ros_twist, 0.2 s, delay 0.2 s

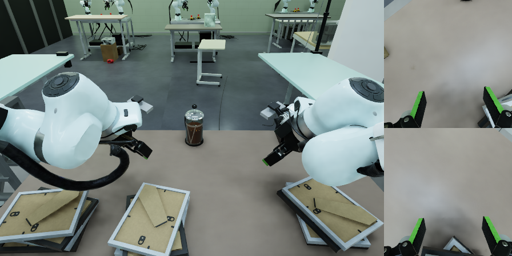R 473 -215 115, 49 19 -85, 61 -77 19, 89. L 483 221 125, 49 -18 -85, -50 -86 -11, 89. Camera -68 47 565, 84 0 -54, 0 -100 0

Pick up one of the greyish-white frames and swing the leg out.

right_twist: {linear: {x: -0.094, y: -0.090, z: 0.030}, angular: {x: -0.24, y: 0.25, z: 0.24}}
right_gripper: {position: 0.072}
left_twist: {linear: {x: 0.003, y: -0.055, z: 0.081}, angular: {x: 0.26, y: 0.20, z: -0.66}}
left_gripper: {position: 0.052}
